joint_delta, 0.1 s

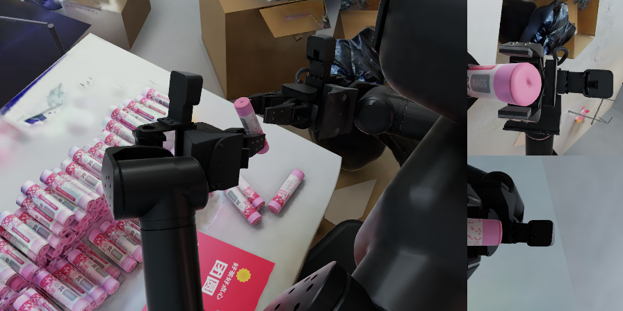R joints 17 -22 12 -103 -53 2 65, 340 -78 293, 27 86 43, 91 -9 -40, 48. L joints -17 21 -32 -118 11 66 -73, 323 -47 254, -26 -86 -44, -91 6 41, 18. Camera 45 333 954, 34 -40 -85, -76 -65 0

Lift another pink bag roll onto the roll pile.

R484479493548526475564499 L443555429468492504504482
